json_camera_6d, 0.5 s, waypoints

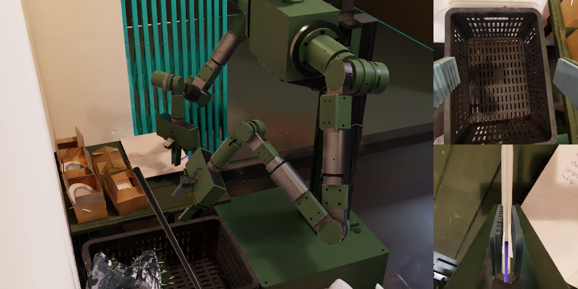R -139 57 1950, -6 89 46, -75 -34 56, 7. L -99 168 1568, -59 70 40, -27 -64 72, 86. Base. Camera 1128, 0 -86 -52
{"right": {"position": [-0.139, 0.057, 1.950], "rotation": [-0.654, 0.312, -0.689, -0.754, -0.338, 0.562], "gripper": 0.007}, "left": {"position": [-0.099, 0.168, 1.568], "rotation": [-0.762, -0.319, -0.564, -0.269, -0.636, 0.723], "gripper": 0.086}, "base": [0.000, 0.000, 0.000]}

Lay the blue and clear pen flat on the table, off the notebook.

{"right": {"position": [-0.092, 0.109, 1.912], "rotation": [-0.817, 0.220, -0.534, -0.573, -0.423, 0.702], "gripper": 0.000}, "left": {"position": [-0.099, 0.168, 1.568], "rotation": [-0.764, -0.317, -0.562, -0.265, -0.640, 0.721], "gripper": 0.086}, "base": [0.000, 0.000, 0.000]}
